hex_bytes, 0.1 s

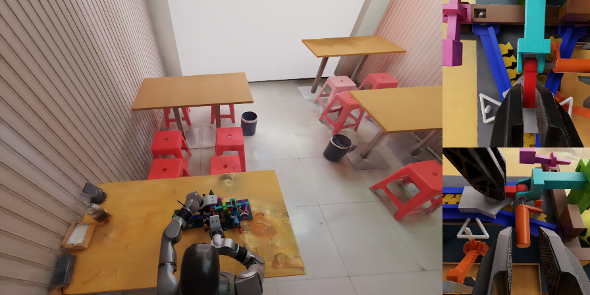R -69 997 390, -13 45 88, 99 -1 15, 20. L -97 994 438, 37 93 6, 16 0 -99, 9. Camera 1085, -2 74 67, 100 3 0

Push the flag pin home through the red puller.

7FD8047FF83B83C85AC44800800800800800800FFF
